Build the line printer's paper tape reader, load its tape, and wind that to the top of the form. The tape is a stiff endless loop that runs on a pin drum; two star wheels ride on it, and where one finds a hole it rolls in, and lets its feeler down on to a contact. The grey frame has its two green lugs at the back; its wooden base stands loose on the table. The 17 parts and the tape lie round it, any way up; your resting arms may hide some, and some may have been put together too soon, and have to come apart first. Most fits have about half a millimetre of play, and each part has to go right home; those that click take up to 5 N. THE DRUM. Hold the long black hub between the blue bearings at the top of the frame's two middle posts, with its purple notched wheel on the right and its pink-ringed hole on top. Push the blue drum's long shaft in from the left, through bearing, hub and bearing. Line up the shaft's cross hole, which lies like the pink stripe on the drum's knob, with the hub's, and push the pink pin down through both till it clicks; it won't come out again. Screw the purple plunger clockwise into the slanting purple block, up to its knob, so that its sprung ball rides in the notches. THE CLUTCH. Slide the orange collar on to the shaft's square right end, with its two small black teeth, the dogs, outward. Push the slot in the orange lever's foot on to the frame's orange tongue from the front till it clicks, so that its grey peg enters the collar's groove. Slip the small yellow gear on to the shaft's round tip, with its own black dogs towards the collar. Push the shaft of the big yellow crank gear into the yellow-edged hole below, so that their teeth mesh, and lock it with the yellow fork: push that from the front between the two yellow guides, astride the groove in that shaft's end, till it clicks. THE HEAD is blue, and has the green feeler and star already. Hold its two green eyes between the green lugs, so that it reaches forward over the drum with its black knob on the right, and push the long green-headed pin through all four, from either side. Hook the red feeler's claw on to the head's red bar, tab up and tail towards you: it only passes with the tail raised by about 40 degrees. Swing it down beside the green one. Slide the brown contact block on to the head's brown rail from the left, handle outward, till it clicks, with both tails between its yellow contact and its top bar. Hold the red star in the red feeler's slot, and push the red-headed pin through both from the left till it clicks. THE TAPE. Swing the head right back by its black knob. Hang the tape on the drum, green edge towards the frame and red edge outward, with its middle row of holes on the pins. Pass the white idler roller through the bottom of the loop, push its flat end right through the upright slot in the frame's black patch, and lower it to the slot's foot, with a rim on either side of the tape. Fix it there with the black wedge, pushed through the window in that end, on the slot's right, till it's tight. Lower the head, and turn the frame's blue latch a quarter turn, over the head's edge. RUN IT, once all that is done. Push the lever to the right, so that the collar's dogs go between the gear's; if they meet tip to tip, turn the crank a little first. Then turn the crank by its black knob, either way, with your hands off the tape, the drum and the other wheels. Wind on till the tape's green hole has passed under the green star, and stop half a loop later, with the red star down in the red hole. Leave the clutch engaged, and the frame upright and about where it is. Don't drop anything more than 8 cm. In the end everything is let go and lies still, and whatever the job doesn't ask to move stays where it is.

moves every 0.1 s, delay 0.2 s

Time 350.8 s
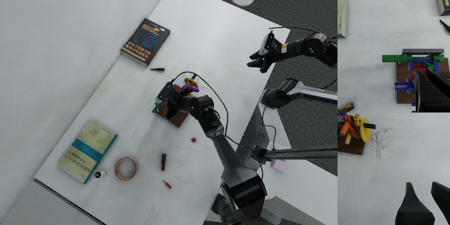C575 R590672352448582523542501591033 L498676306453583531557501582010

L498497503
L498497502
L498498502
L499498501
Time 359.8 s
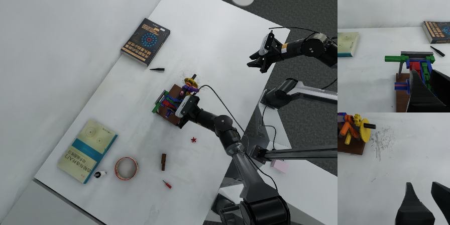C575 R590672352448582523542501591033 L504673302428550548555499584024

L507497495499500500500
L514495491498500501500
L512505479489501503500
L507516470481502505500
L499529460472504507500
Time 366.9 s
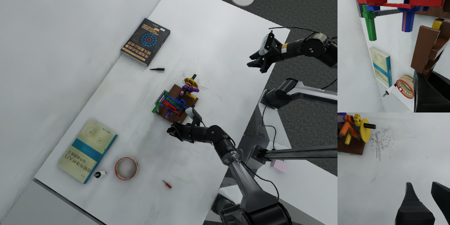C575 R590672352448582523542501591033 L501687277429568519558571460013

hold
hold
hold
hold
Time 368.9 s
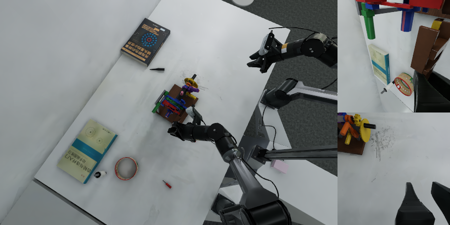C575 R590672352448582523542501591033 L502687277428568515559571462013

L502500503
L503500503
L503500504
L504500505
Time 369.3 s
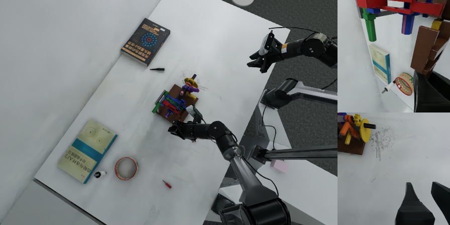C575 R590672352448582523542501591033 L502687278428567515559571462013

L505501506
L506501508
L506501508
L507501509
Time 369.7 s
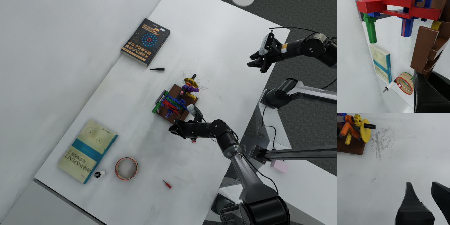C575 R590672352448582523542501591033 L503687279427567513558571461013

L507501511
L506501509
L506501507
L506501507
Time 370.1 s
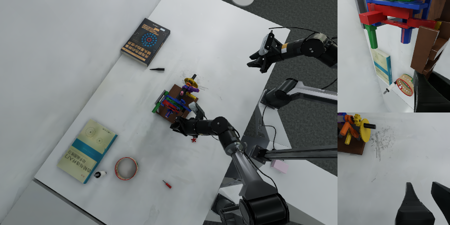C575 R590672352448582523542501591033 L505687281427567514558571460013

L505501507
L505501506
L505501506
L506501507
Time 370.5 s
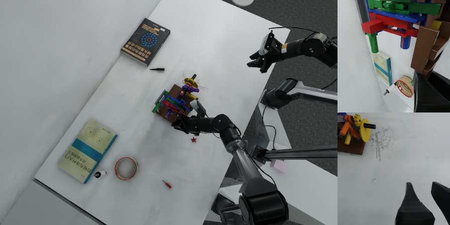C575 R590672352448582523542501591033 L506687283427567513558571460013

L506501508
L506501509502501498490
L506502509503501498490
L506502510503502498490
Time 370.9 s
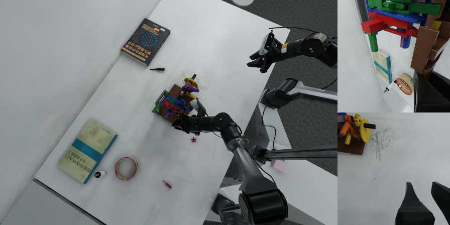C575 R590672352448582523542501591033 L506686283426567511558571461013

L507502511503502498490
L507501512503502498490
L508502513503503498490
L508502514503503498490
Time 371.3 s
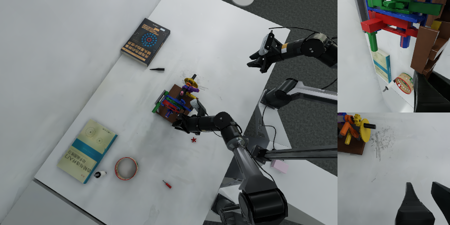C575 R590672352448582523542501591033 L506686283426567510559571461014

L508502515503503498490
L509502516503504498490
L510502517504504498490
L510502517504505498490
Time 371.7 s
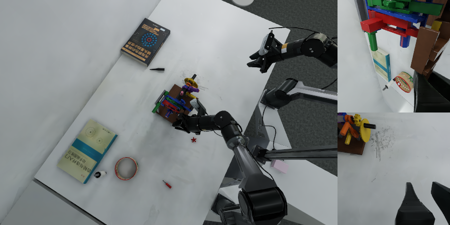C575 R590672352448582523542501591033 L506686283426566508559571461014

L510502517504505498490
L510502517504505497490
L509502516505505497490
L509502517505505498490
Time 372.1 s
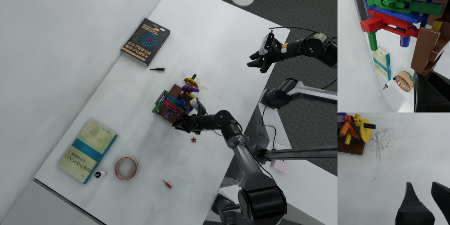C575 R590672352448582523542501591033 L506686283425566507559571461014

L509502517505506498490
L510502517505506497490
L510502517505505497490
L508502514505505497490
L506502512505505497490
L504503509505504497490
L503503507505504497490
L502503504504503497490
L500503502504503497490
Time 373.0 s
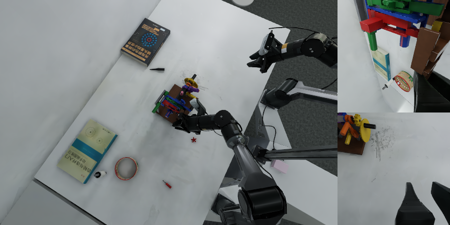C575 R590672352448582523542501591033 L506687283426567508559571462013

L498502496
L497503494503500498490
L498504494504499497490
L498505495505499496490
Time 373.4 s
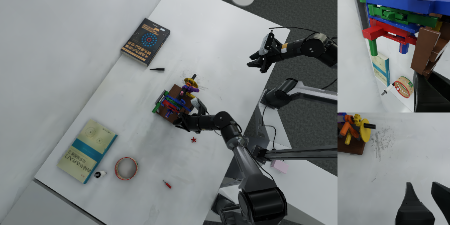C575 R590672352448582523542501591033 L507687285428568514559571463013

L499505495505498495490
L500505496504498496490
L501504497504498496490
L500504497503497497490
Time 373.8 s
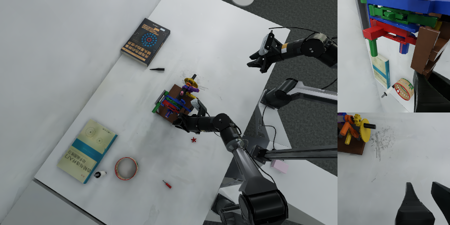C575 R590672352448582523542501591033 L507687285429568516559571463013

L500504497503497497490
L500504497503497497490
L500504496503497497490
L500504497503498497490
L500503497502497497490
L500503497502497498490
